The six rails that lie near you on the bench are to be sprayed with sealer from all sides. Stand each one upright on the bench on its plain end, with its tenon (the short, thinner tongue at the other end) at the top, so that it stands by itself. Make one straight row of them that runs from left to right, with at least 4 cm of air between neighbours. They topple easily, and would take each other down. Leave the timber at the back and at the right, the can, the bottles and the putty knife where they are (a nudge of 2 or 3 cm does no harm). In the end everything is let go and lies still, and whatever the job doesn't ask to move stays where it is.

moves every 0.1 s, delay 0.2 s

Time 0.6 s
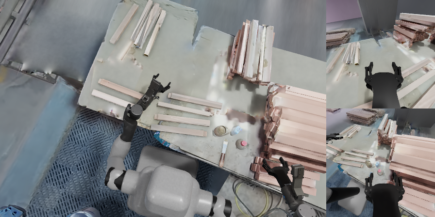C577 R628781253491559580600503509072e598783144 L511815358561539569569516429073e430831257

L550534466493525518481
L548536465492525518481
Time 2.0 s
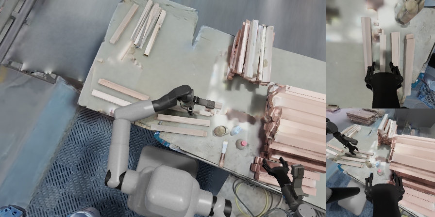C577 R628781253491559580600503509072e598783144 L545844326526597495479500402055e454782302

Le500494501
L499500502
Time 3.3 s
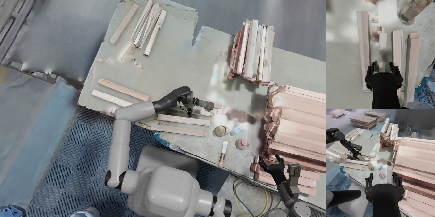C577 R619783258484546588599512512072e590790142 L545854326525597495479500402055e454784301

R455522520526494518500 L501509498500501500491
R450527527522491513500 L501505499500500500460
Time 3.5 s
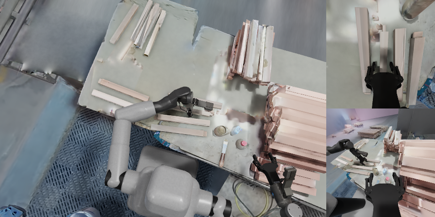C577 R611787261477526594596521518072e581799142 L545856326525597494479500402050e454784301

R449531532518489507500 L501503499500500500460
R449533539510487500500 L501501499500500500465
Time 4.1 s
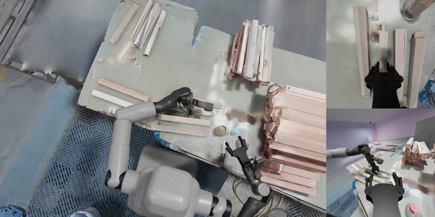C577 R585805283455510589589513544072e586809151 L545857325525597494479500402026e454783301

R468530546488484479500 L500462506504496491490
R474527542488485480500 L496455518507492483490
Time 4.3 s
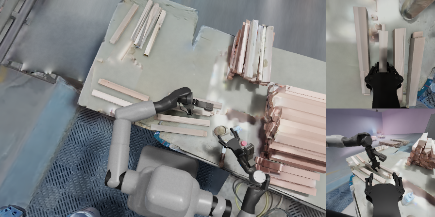C577 R577814295446527580583503555072e604806164 L545851326529596497481502402026e450782302

R478524538489486480500 L493453526509489476490
R482523535489487481500 L484457535508487473490
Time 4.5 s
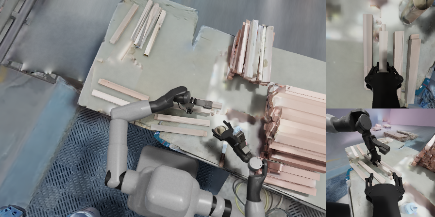C577 R572818301444538573578498562072e614802174 L545843329538592502486508401026e444784301

R484521534489487481500 L481460539508488473490
R484519535489487481491 L475463546508489474490e454519477
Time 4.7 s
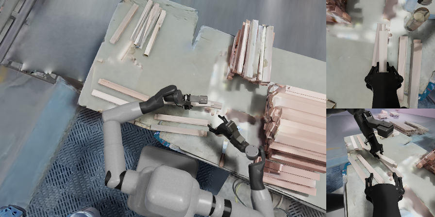C577 R569824308444552564572493569072e621799188 L542834337555583512497516401026e433789298

R482515537489487482491 L472464548507490474490e461515477
R482517537488487481494 L468466552506490474490
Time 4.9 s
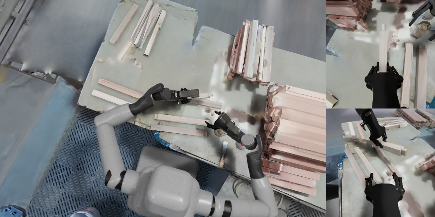C577 R566829315447565554564490576070e622799204 L538826346568570522509522403026e424793293

R484519537487486479500 L467468552505490474490
R485520537485485478500 L464471553505489474490
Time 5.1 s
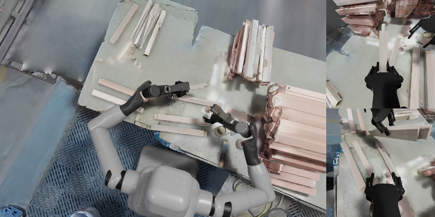C577 R563833322452577542555489583064e620798221 L533818356579554529519524405026e417796289

R487521537485486476500 L464471551504490473490
R490520533485486476500e455452573 L466475546504490472490
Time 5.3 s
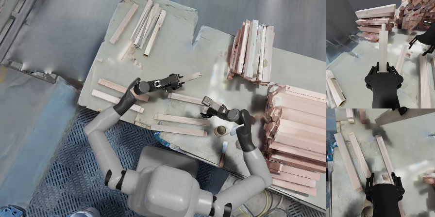C577 R559837329461587528543491590064e615793238 L526811367586536537530523408026e414799285

R492518528485487477500e444448565 L467479542504490472490
R500513519490491481500 L474486533503491471490
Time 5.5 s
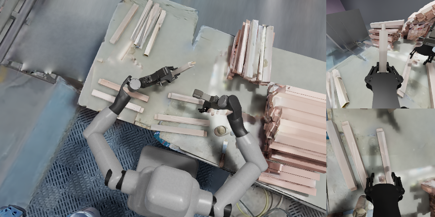C577 R556842335473595514531495595064e605784254 L518805377588517544541519411026e413802283

R503509511494495487500 L477490528503491471490
R505506505497498494500 L486498517502493478490
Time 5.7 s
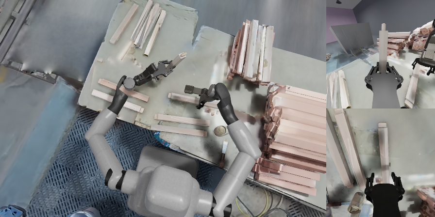C577 R554845339486599505523498597064e596776263 L513801384587496550550512414026e416807281

R503503503499499497500 L491504509501495484490
Re497487502 L497503503500498491490e514513496
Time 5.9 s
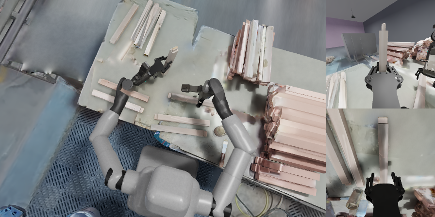C577 R555846341491600502521500598064e591773266 L509800388581479555557503418026e420812280

Re498485502 L500504501500499497490e509508497
R504499501
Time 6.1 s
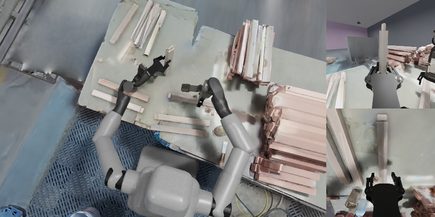C577 R555847340490600501521501598064e591770267 L509802389579475556558501418026e422814279

L500498501
L500497501
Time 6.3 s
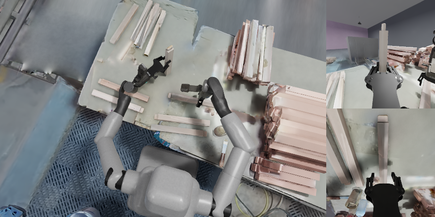C577 R555847341492600502521500598064e590769267 L509802389579475556558500418026e423815278

L500497500
L500496500
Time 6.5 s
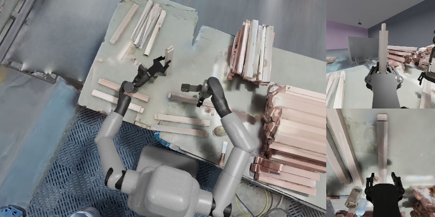C577 R555846341492600502521500598064e590769267 L508802389579475556558500419026e423815278

L500496500
L501497499
